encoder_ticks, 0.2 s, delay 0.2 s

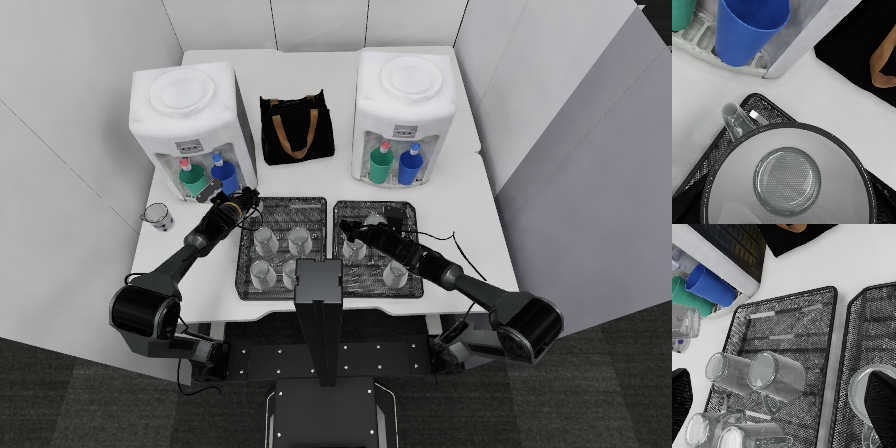R joints 37 73 -34 -32 -4 74, 287 -82 232, 65 56 -51, 17 -77 -62, 92. L joints -17 83 -51 30 23 -79, 383 232 203, 68 -3 -74, 44 -79 43, 70. Camera -162 -4 1091, 47 -2 -88, -3 -100 1
2473,2875,1658,1687,2003,2894,92,1857,2992,1464,2395,2304,1154,70

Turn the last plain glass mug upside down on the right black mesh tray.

2412,2794,1797,1614,1693,3115,92,1747,2825,1704,2399,1890,1012,29
